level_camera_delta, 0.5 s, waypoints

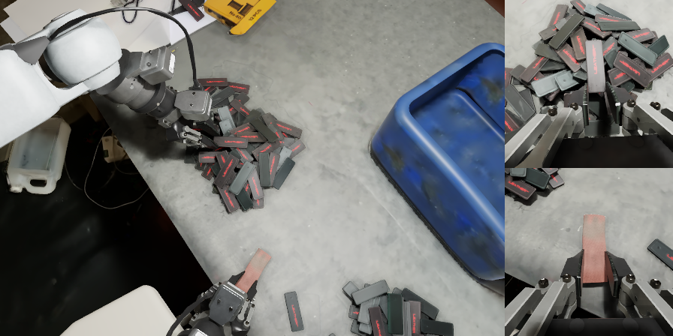R -11 751 75, 38 71 60, 85 0 -53, 26. L -74 713 327, 50 87 -5, -8 -1 -100, 20. Camera 763, 0 93 36, 100 0 0

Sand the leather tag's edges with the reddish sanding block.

R500500500500500500518 L500500500501500500513
